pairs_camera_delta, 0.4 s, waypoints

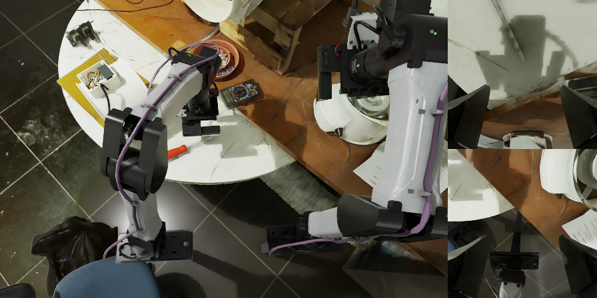R 253 -121 583, -5 -8 100, 100 -7 4, 87. L -31 -81 800, -1 39 92, -9 -92 39, 87. Camera 798, 0 -38 -92

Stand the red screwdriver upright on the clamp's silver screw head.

R: position x=+0 y=+0 z=+0 | L: position x=-54 y=+46 z=+12 rotation rx=-0.2 ry=-2.5 rz=-5.5 grip=-40
